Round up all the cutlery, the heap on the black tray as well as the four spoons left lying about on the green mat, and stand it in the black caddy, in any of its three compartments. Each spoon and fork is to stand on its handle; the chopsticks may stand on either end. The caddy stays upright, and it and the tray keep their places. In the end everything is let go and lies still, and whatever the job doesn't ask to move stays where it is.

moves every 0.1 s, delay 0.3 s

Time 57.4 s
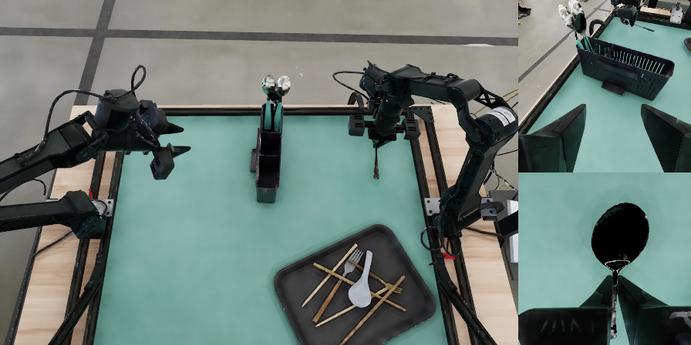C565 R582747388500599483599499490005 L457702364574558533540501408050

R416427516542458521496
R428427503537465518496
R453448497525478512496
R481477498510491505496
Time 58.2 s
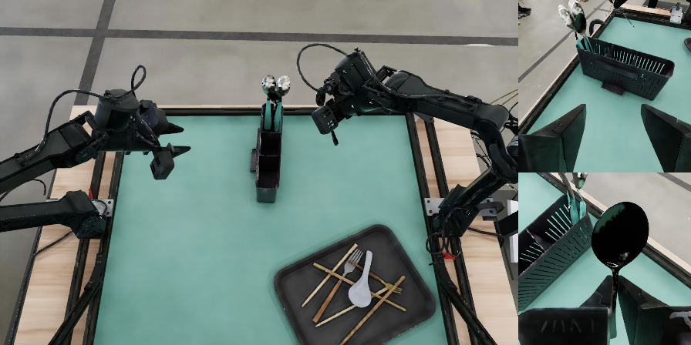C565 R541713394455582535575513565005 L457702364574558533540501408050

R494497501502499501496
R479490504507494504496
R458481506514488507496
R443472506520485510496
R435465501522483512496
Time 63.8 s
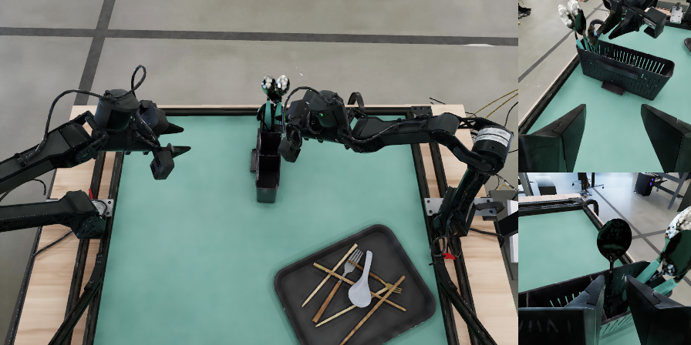C565 R508716387422545544545491589019 L457702364574558533540501408050

R509496474497496496500
R519495452496493493500
R528497438495490491500
R534500438494490490500
R533502448495491491500
R523503467497494494500
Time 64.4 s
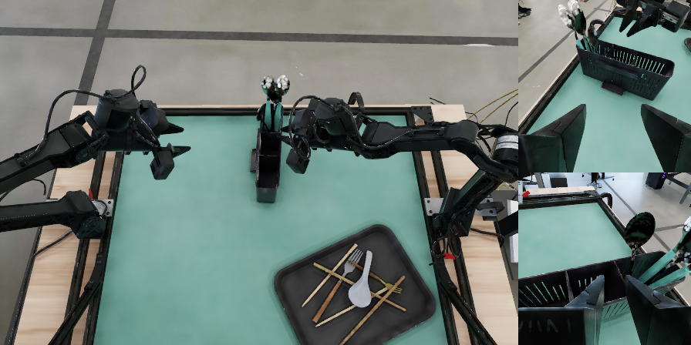C565 R513714374422551536537492592019 L457702364574558533540501408050

R511503487499498497500
R502500497
hold
hold
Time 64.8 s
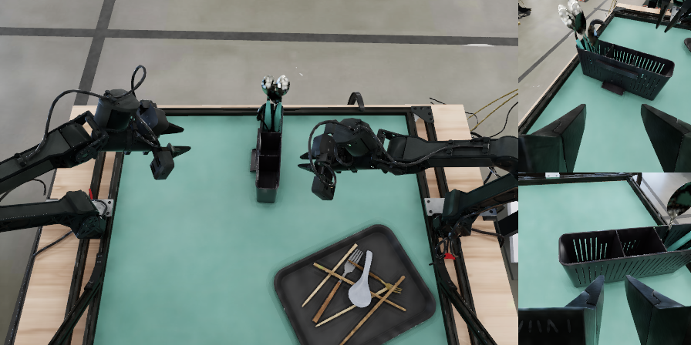C565 R524714356425561525527494596019 L457702364574558533540501408050

hold
R499501496499499499500
R495505486498496497500
R491512470497492492500
R489518455496488487500
R491522442495485484500
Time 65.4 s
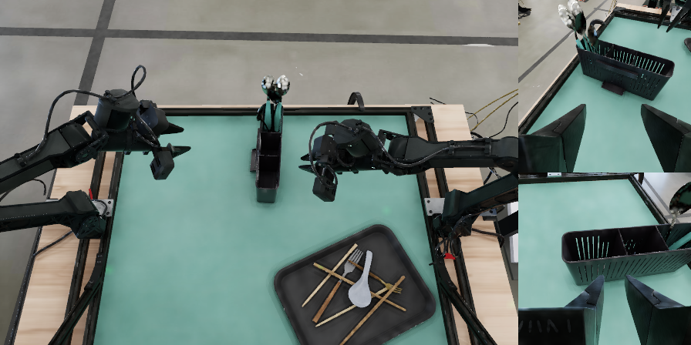C565 R524714355425562524526494596019 L457702364574558533540501408050

R496525431496482481500
R503528423497480478500
R512527417499479476500
R522525415501478474500
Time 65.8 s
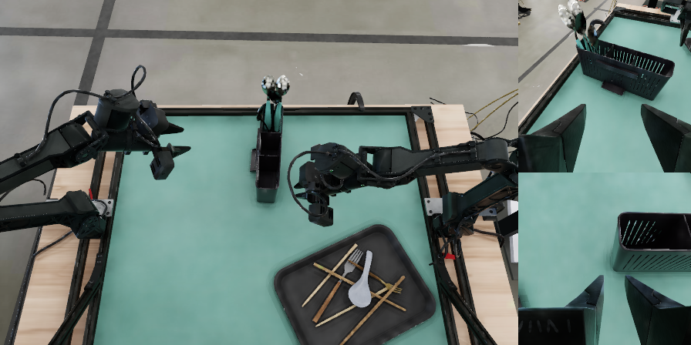C565 R520722336435576507507497600019 L457702364574558533540501408050

R532523419505477474500
R541521425507477475500
R547518431509478477500
R550514441510480479500
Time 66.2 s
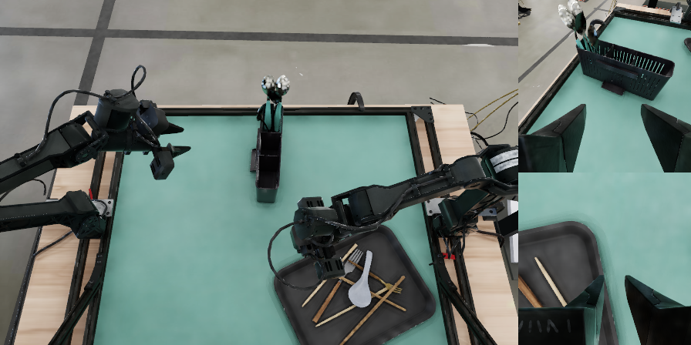C565 R526733302465593492476500597019 L457702364574558533540501408050

R549510452511482482500
R545507463511484485500
R539505472509486488500
R529503482507490492500
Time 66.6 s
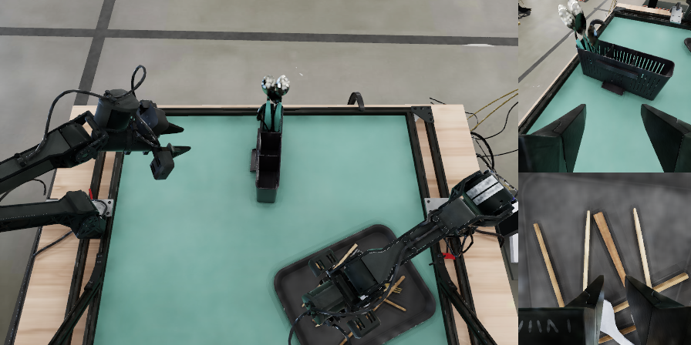C565 R544740275497600498448500586019 L457702364574558533540501408050

R518502490505494495500
R507501496502498498500
hold
hold
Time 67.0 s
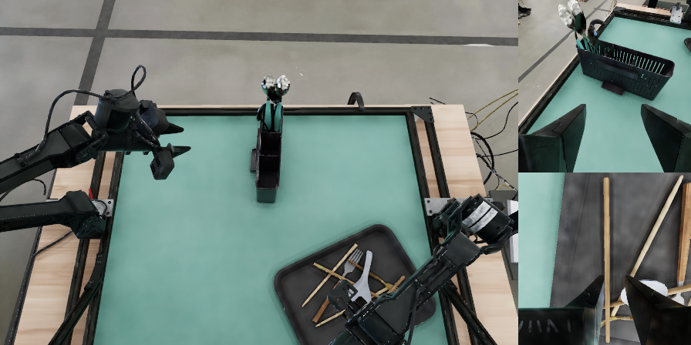C565 R558742265511599511434499575019 L457702364574558533540501408050

hold
hold
hold
R501505501
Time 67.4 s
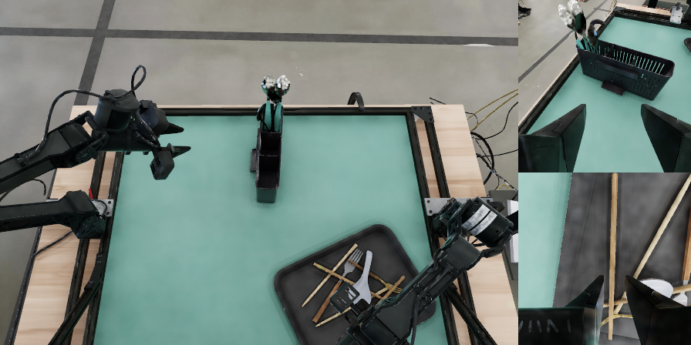C565 R559742264512599512434499575019 L457702364574558533540501408050

R501511502
R502515503
R502512502501499500500
R501512501
R501514501
R502516502
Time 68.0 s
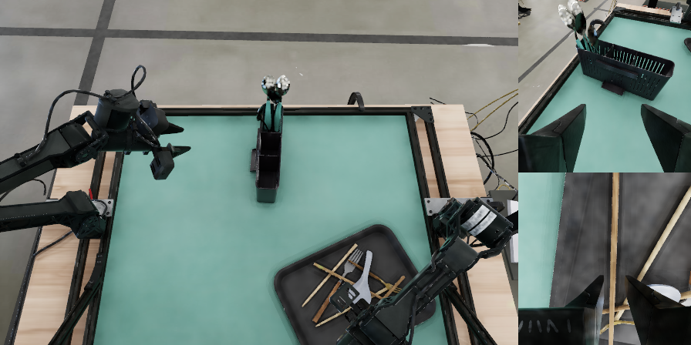C565 R560746265512599512434499575019 L457702364574558533540501408050

R502514502
R501509501
R500505500
R500502500500500500481
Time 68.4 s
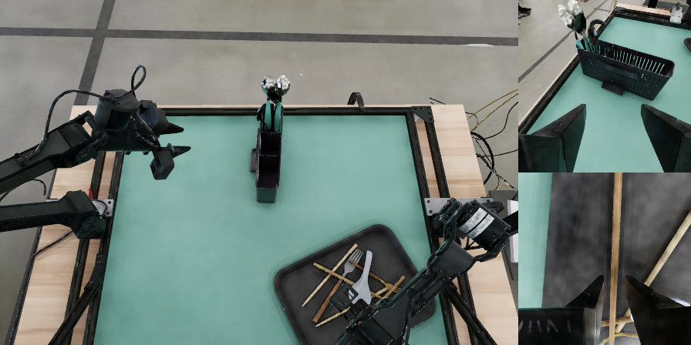C565 R560751266512599512433499575019 L457702364574558533540501408050

R500502500500500500481
R500501500500500500491
R500501501500500500495
R500500501500499500495
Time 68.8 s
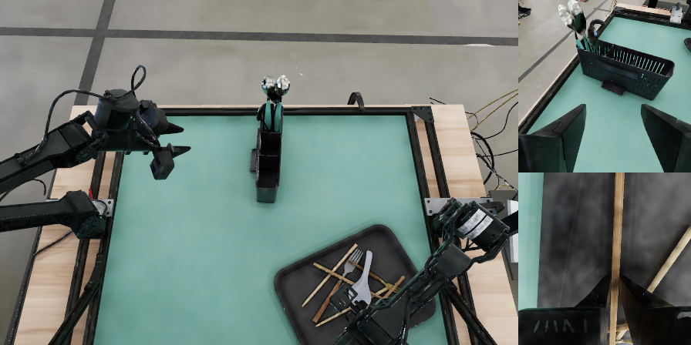C565 R561753266512599512433499575007 L457702364574558533540501408050

R500500500500499500495
R500494500
R501489500
R500485500
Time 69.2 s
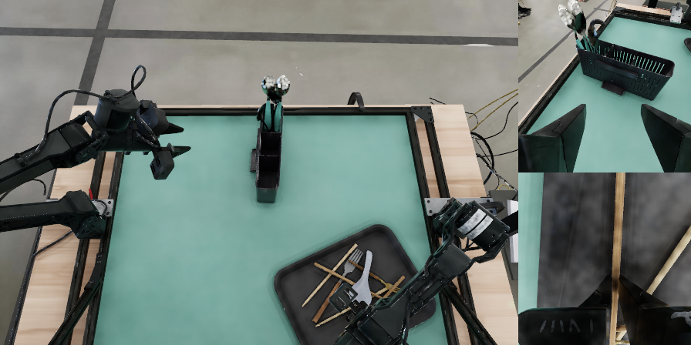C565 R561753266512599512433499574005 L457702364574558533540501408050

R500484500
R500485500
R500489500
R500489500
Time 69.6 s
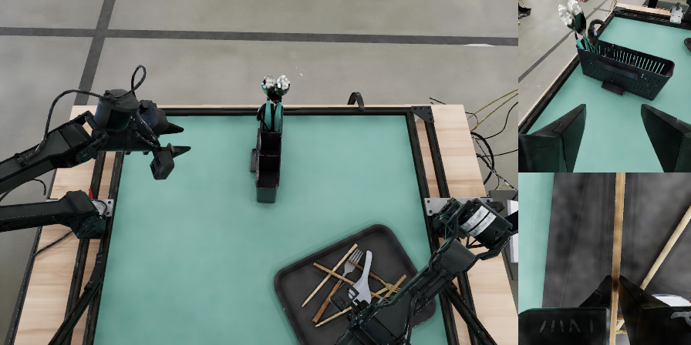C565 R561749266512599512433499574005 L457702364574558533540501408050

R500486500
R500485500
R500485500
R500485500
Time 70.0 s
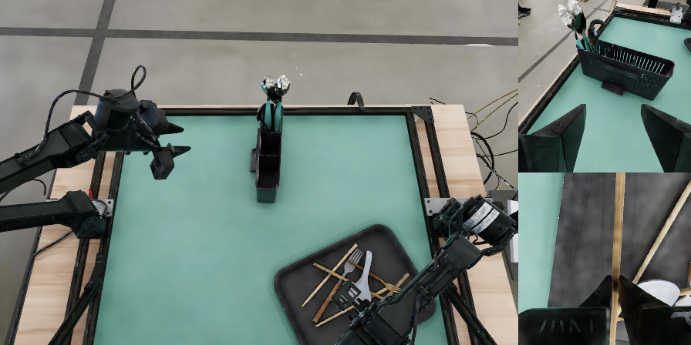C565 R561744266512599512433499574005 L457702364574558533540501408050

R500488500
R500494500
hold
hold
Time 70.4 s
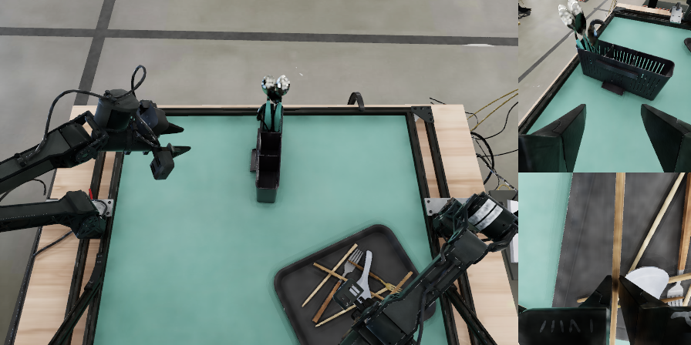C565 R561738266512599512433499574005 L457702364574558533540501408050

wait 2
R496500501499502501496
R485499503497504504496
R471496509494508508496
R456493516490512512496
R443489525488516516496
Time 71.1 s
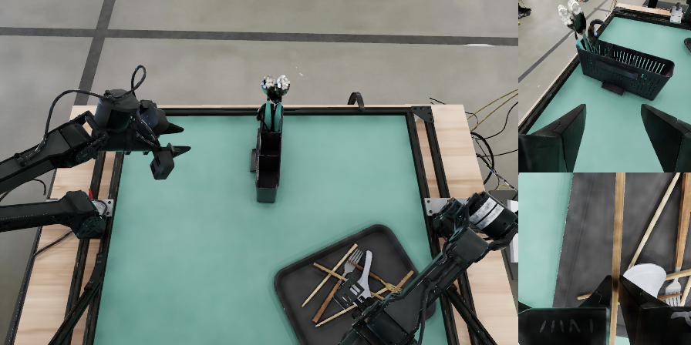C565 R559737266511599511434499575005 L457702364574558533540501408050

R434484536488518520496
R428476549489520524496
R427469563490522526496
R430461578492524529496
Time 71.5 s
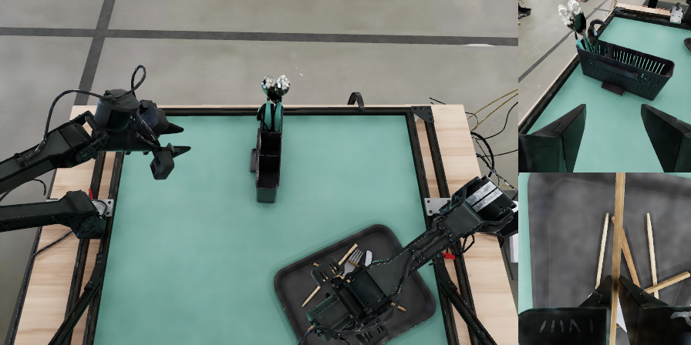C565 R540733274493600497449499586005 L457702364574558533540501408050

R438454590495525531496
R450448600498525532496
R465443606501525531496
R481441606503524529496
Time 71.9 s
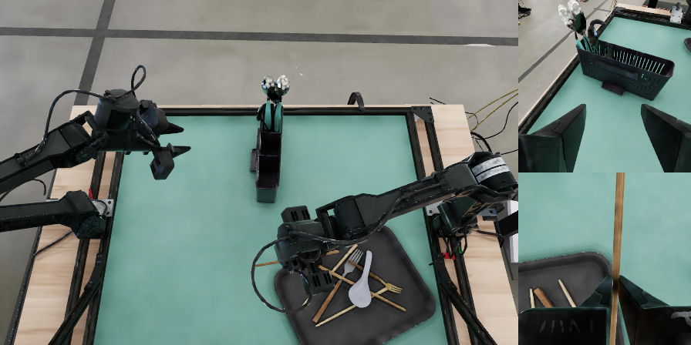C565 R512719302454589493480497598005 L457702364574558533540501408050

R496441602505523527496
R508444592507520525496
R516450579508518521495
R518459563508515516496
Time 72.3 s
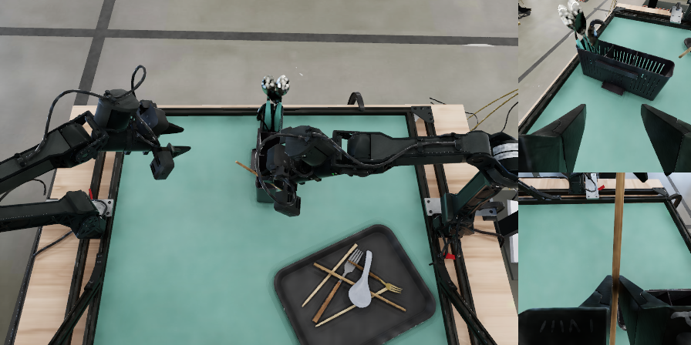C565 R499696344423561516516495599005 L457702364574558533540501408050

R517469545506511511496
R512482526504506507496
R505493509501502503496
R501499502
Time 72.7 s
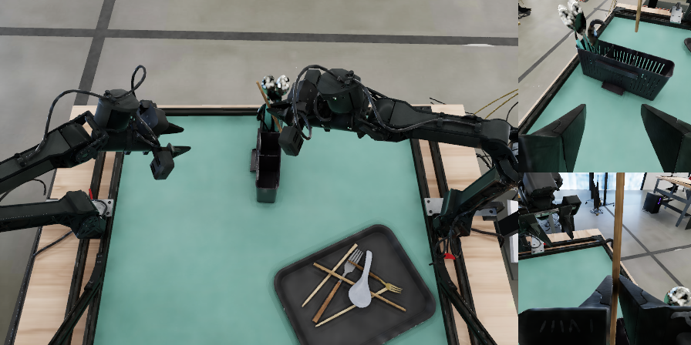C565 R505677374416536540541493591005 L457702364574558533540501408050

hold
hold
hold
hold
